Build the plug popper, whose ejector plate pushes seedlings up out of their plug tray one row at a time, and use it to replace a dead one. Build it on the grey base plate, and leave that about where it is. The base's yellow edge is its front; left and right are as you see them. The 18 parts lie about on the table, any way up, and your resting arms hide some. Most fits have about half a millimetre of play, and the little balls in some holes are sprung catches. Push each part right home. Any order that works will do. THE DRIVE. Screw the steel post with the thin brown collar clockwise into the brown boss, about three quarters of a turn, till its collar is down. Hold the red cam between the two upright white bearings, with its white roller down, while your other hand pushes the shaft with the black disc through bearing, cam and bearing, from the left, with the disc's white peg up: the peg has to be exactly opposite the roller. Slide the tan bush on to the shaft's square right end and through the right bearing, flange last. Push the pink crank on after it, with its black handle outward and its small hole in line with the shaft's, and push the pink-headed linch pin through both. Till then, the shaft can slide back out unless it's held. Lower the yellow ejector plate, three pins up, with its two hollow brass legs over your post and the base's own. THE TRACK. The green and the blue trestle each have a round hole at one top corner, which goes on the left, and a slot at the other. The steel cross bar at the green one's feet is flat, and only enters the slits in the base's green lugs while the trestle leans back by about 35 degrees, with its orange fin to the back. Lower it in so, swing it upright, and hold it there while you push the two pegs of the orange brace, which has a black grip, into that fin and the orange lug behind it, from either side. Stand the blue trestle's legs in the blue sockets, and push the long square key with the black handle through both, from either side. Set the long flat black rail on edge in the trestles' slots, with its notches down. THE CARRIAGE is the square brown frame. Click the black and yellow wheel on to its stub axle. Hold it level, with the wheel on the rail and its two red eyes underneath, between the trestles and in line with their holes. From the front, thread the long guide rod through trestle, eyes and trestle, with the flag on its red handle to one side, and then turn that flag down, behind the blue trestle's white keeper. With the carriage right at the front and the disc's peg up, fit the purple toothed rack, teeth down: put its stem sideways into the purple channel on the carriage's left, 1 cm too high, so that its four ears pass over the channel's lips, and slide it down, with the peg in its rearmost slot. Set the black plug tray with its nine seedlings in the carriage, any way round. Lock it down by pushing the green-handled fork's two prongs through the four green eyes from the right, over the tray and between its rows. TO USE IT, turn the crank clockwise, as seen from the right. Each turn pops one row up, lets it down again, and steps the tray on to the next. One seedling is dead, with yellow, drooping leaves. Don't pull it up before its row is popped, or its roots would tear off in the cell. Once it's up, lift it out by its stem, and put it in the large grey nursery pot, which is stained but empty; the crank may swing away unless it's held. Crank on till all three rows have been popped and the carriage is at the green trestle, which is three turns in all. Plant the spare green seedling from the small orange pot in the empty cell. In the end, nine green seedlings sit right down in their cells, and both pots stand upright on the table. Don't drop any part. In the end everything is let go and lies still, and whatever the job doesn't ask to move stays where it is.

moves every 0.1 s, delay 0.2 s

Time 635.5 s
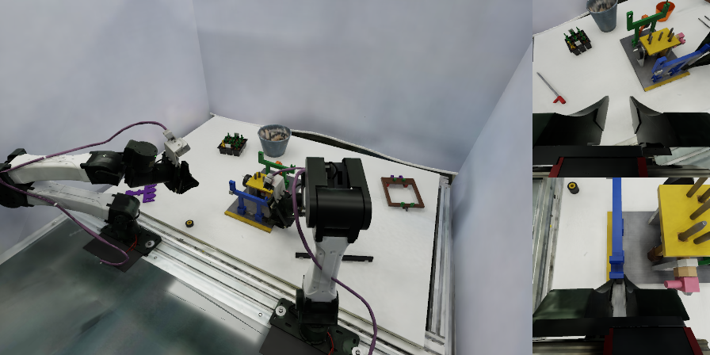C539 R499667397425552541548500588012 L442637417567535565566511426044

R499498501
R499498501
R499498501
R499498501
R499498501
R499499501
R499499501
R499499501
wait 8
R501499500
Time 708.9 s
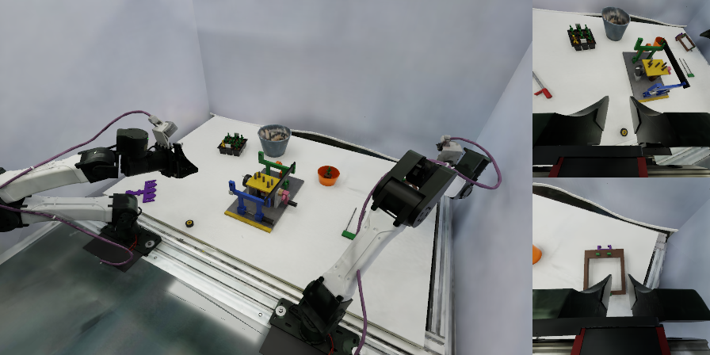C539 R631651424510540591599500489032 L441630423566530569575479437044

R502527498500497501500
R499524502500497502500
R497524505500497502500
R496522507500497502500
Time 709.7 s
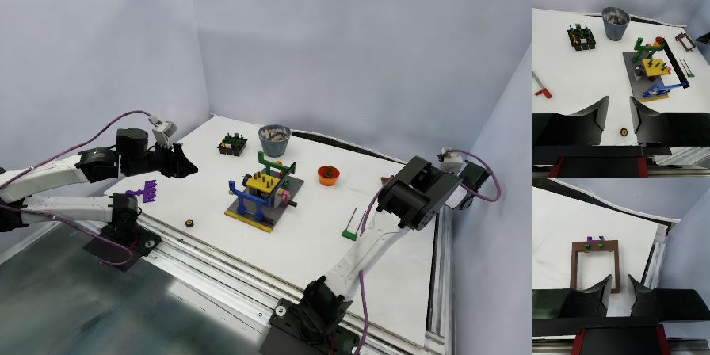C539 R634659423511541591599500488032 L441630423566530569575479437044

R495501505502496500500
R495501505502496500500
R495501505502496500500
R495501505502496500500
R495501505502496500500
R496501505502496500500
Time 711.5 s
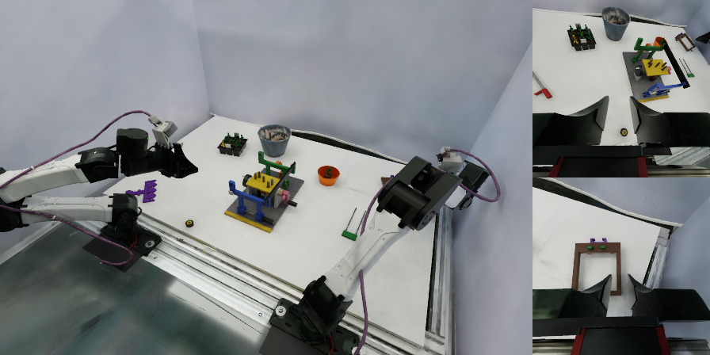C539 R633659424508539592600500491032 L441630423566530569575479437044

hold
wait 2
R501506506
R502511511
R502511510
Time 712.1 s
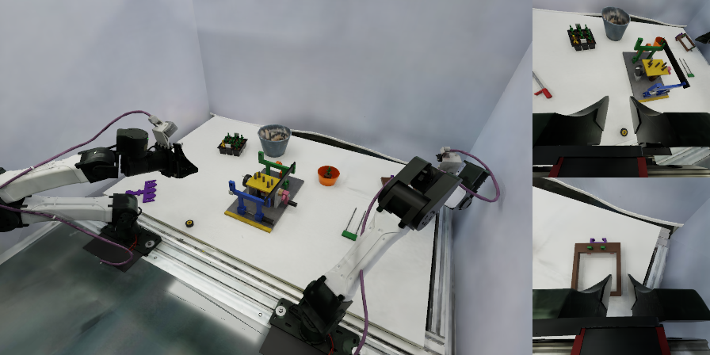C539 R633659424508539592600500491032 L441630423566530569575479437044

R500513510
R500511508
R503507508
R504506507
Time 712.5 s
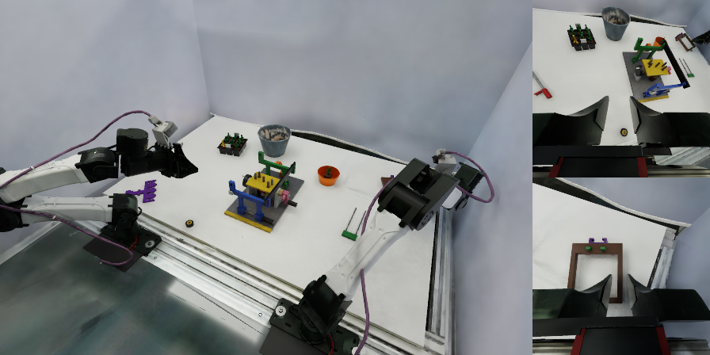C539 R632663427506539592600500494032 L441630423566530569575479437044

R505506506
R505506505500503500500
R505506505500503501500
R505507505500503501500
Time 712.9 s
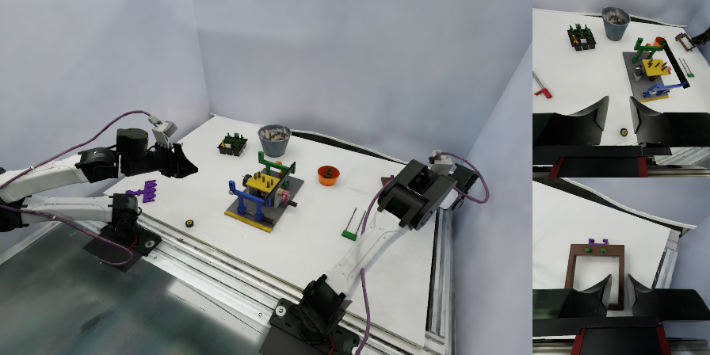C539 R632665430505538592600499495032 L441630423566530569575479437044

R504507505499504501500
R504504503499504501500
R504502501499504501500
R505500499499504501500
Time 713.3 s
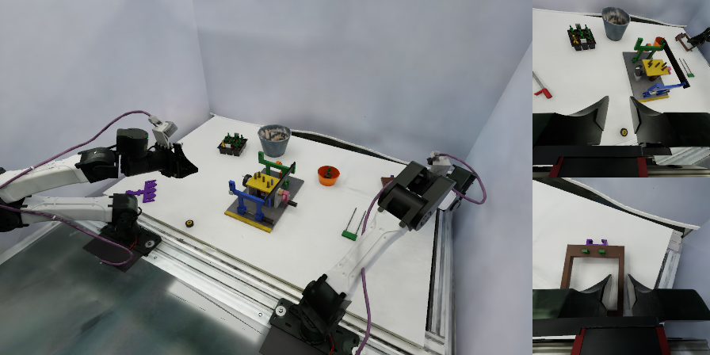C539 R632667432504538592600499496032 L441630423566530569575479437044

R506500498499504501500
R506501498499504501500
R506501498499504501500
R506502497499504501500
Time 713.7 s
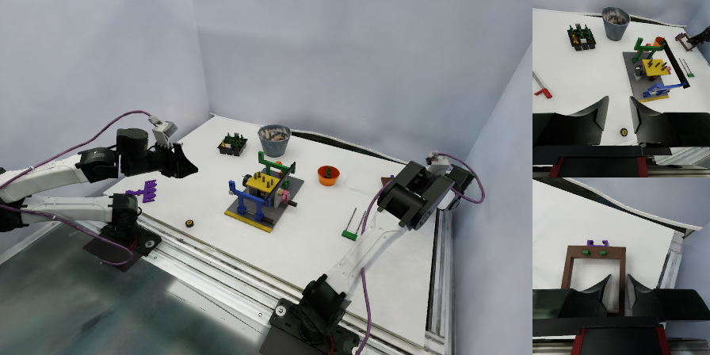C539 R632667432504538592600499496032 L441630423566530569575479437044

R505502497499504502500
R505502497499504502500
R505502497499504502500
R505502497499504501500
R505502497499504501500
R505502497499504501500
R505502497499504501500
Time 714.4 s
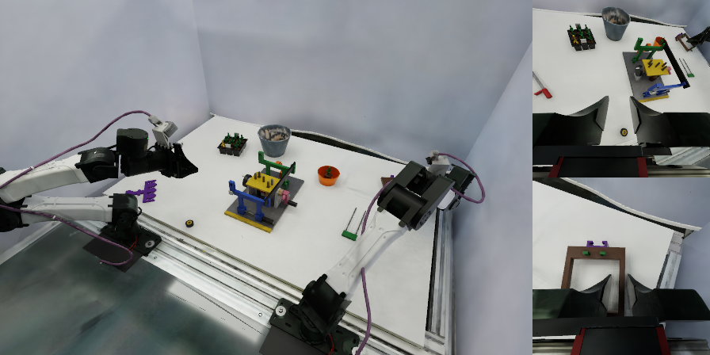C539 R632667433504538592600499495032 L441630423566530569575479437044

R504502497499503501500
R504502497499503501500
R504502497499503501500
R504502497499503501500
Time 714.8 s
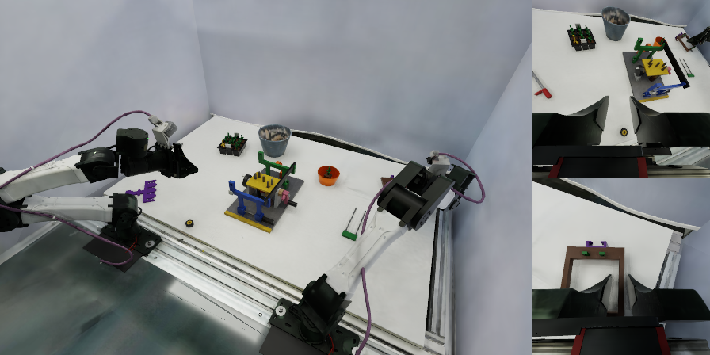C539 R632667433505538592600499495032 L441630423566530569575479437044

R504502497499503501500
R504502497499503501500
R504502497499503501500
R504502497
R503502497
R502502498
R502501498
R502501498
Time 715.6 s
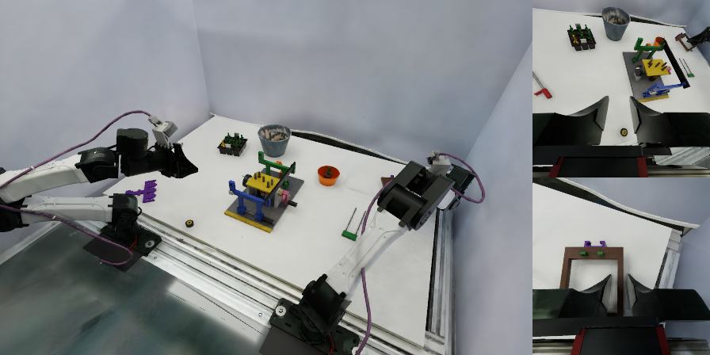C539 R633667432506538592600500493032 L441630423566530569575479437044

R501501498
R501501498
R501501498
R501501498
R501501498
R501501498
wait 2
R500501500500500500468
R499501500500500500468
R499501500500500500479
R499501500500500500489
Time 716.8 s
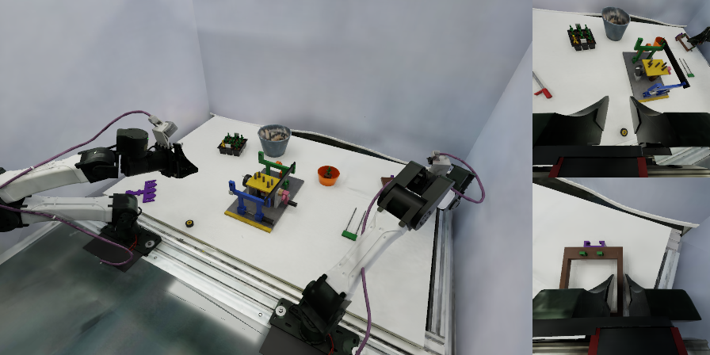C539 R633667432507539592600500493016 L441630423566530569575479437044

R499501499500500500489
R500501499500500500489
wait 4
R493491495498499502490 L500509495499504507512
R487480490497499503490 L500517491498509514512
R480469486497499502490 L500522487498512520509
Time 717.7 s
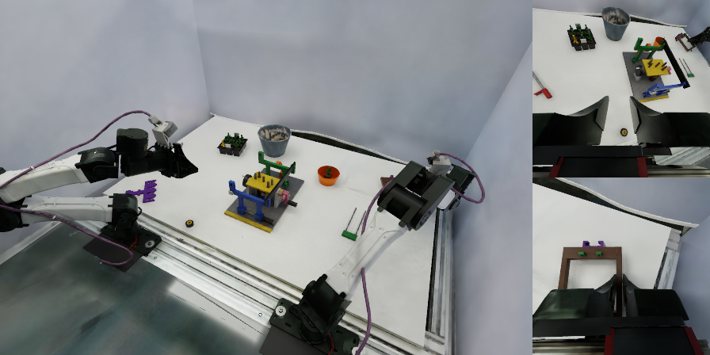C539 R633667432507539592600500492011 L441630423566530569575479437045

R472457482496499502490 L500522485497514522500
R474450484 L499516486498513519500
R475442486500498496490 L499512486498514518500
R473440488501498494490 L499512485498514517500
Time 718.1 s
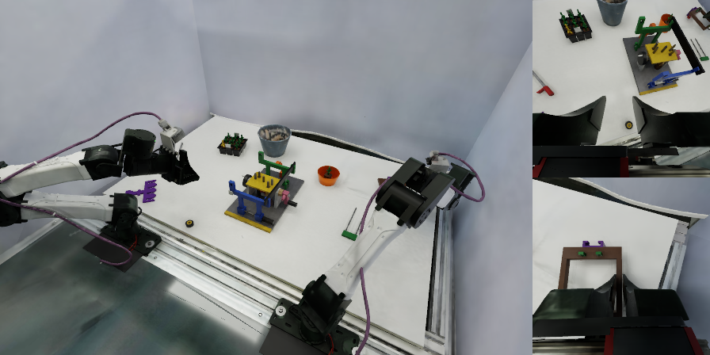C539 R628666428505543590600505492011 L441636421565542563573490432055

R469445488500497494490 L499511485497514517500
R464448490500497494490 L499511484497515517500
R461449492500496494490 L498510483496515517500
R460453492499496494490 L498509483497515517500
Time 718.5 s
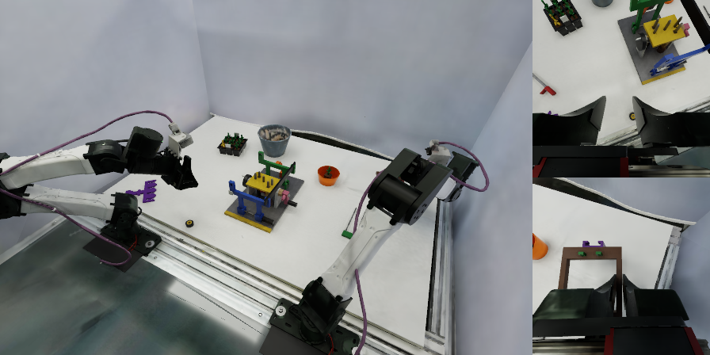C539 R622653424507544590600502491011 L440640418563554555566499425055

R460454492499496494490 L497508483496516517500
R459456491499496494490 L496508483496516517500
R459460489499497494490 L495507483496515516500
R457461489499496494490 L495506483495515515500
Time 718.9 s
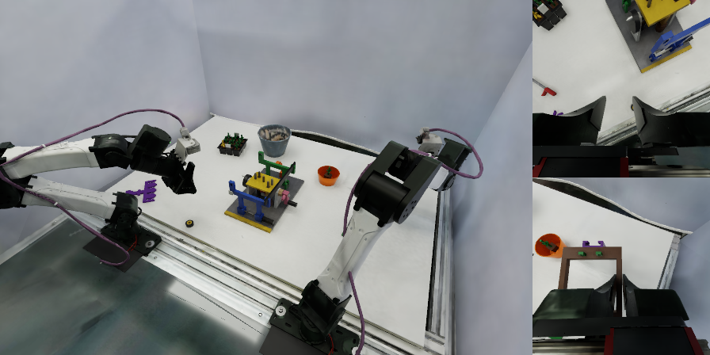C539 R612643422506544589600499494011 L440643414560566546556506417055

R456462488499496493490 L494505483495515514500
R458464489498496493490 L494504484495514513500
R456466487498496493490 L494504484495515513500
R456468486498496493490 L493505483495515514500
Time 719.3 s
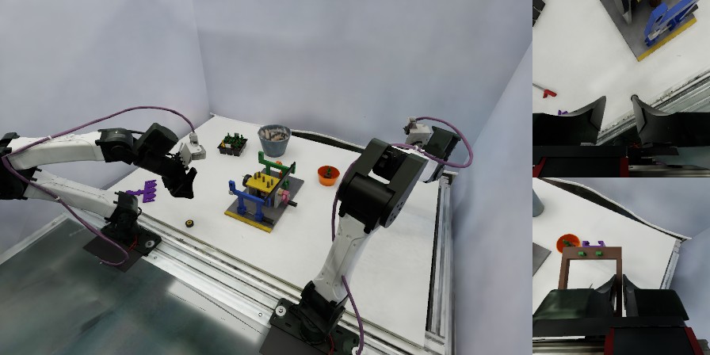C539 R600634420506545589600494496011 L439645410555575536545510411055

R456472484498497493490 L494505483494515514500
R456473482498497493490 L494505483494515513500
R456474480499496493490 L493505483494515513500
R458476480499496493490 L493505483494514512500
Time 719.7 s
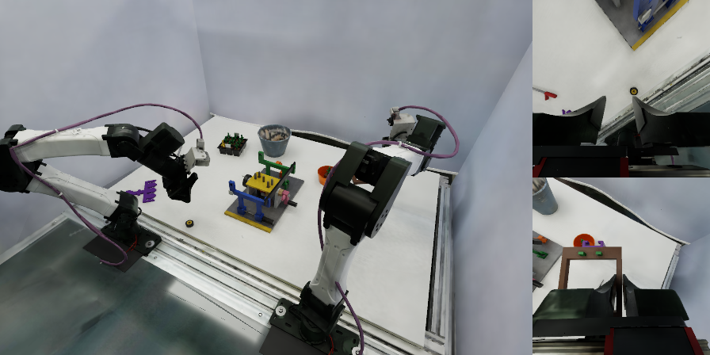C539 R588626417505546588599489500011 L438647407549583528534511407055

R458478477499496492490 L493506483493515512500
R458479476498496492490 L494506483493514512500
R459482475498496492490 L494506483492514512500
R459484473498496492490 L495508484493513511500
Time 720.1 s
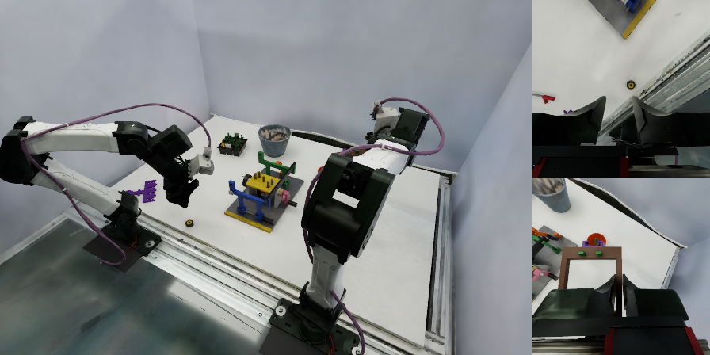C539 R576619413505547588599483503011 L437649404540590518522510403055

R460487470498496492490 L496508485493513510500
R462491469498497493490 L496509486493512509500
R463493466498497493490 L497512487494510508500
R465495465499497493490 L497515488494508506500
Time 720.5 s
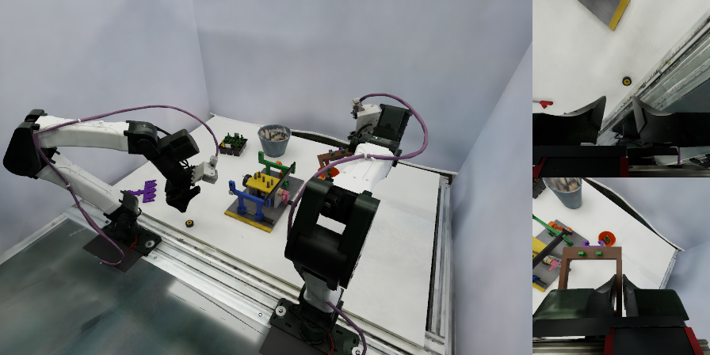C539 R564614406504547588597477507011 L436653401532594510511506401055

R467498464498496493490 L497517489495507505500
R470498467500496493490 L496517490496505505500
R475499472501496494490 L493517491496505505500
R480501477501496495490 L493514492497504504500
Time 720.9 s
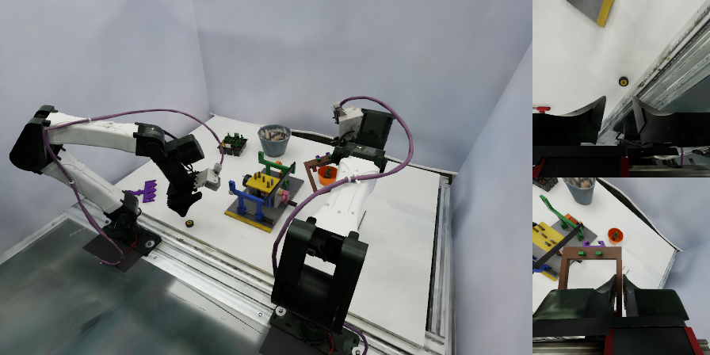C539 R553611397504546589595471511011 L436656400528596505506504400055

R484502482501497496490 L493511493497503503500
R487501486501497496490 L493510493497503503500
R488502488501497496490 L493509493497502503500
R490500490501497497490 L493509493497502504500
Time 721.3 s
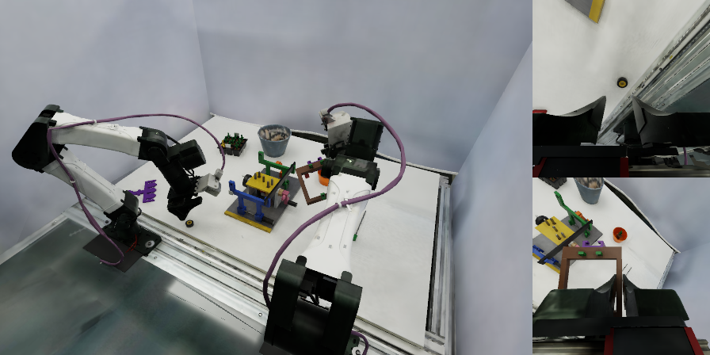C539 R547611390503544590594467513011 L435659399525597504504503400055

R495496495501499497490 L496503494497502502500
R499492500502499498490 L500498495498501499500
R500493501 L501497495
R500493501 L500497495
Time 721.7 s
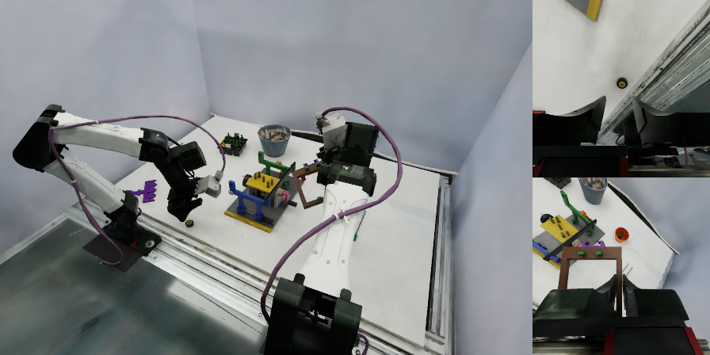C539 R545611388502543590593466514011 L435660399525597504504503400055

R499492501502499498490 L500497495
R499491500502499498490 L500497495
R500491500502499498490 L499497495
R500491500502499498490 L499497495
R500491500502499498490 L499497495
R499491500503499498490 L499498495
R499491500503499498490 L499498495
R499491500503499498490 L499498495
R499491500502499498490 L499499495
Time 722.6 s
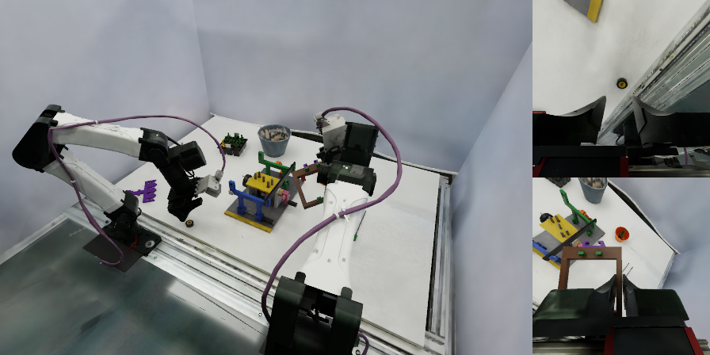C539 R545611389502544590593466514011 L436660399526597504504503400055

R499491500502499498490 L499499496
R500491500502500498490 L499499496
R500491500502500498490 L499499496
R499491500502500498490 L499499496
R499491500502499498490 L499499496
R499491500503499498490 L499499496
R499491500503499498490 L499499497
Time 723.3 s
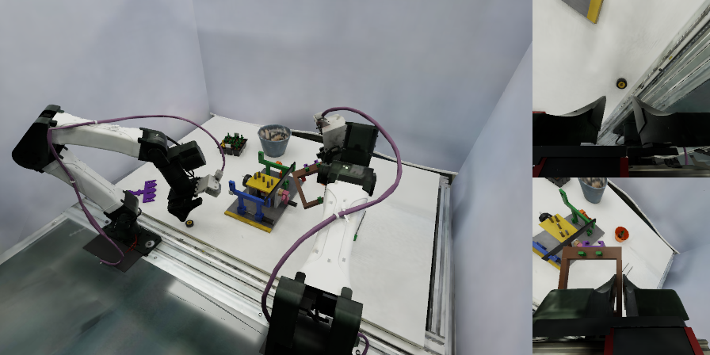C539 R545611388503544590593466514011 L436660399526597503504502400055

R499491500503499498490 L498499498
R499491500 L498499499
R499492500 L498499499
R499492501 L498499499
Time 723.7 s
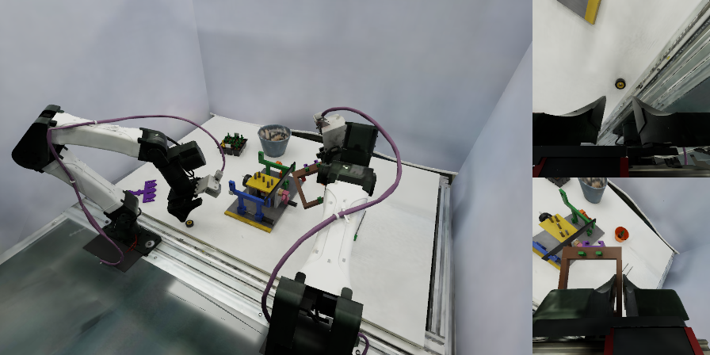C539 R545611388503544590593466514011 L436660398526596502503501400055

R499492501 L498499499
R499493501 L498499499
R499493501 L498499499
R499493501
R499493501
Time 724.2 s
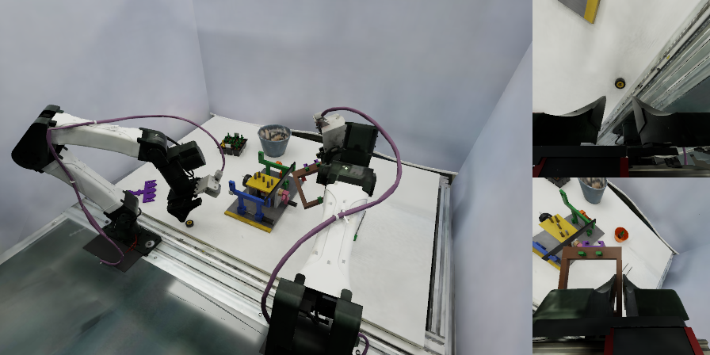C539 R545611388503543590593465514011 L435660398526597502503501400055

R499493501
R499493501
R499494501
R500495501
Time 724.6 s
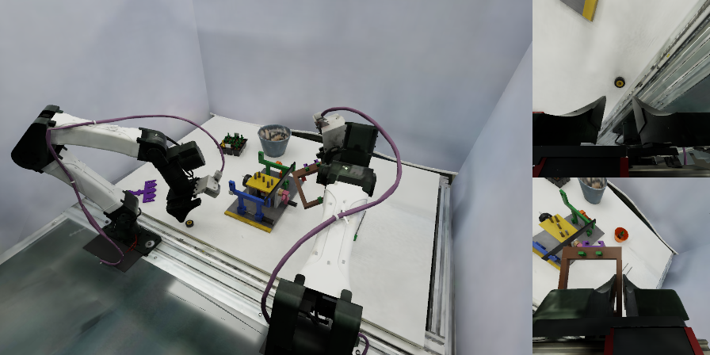C539 R545610388503543590593465514011 L435660398526597502503501400055

R500497501
R500498502
R500498502
R500498502
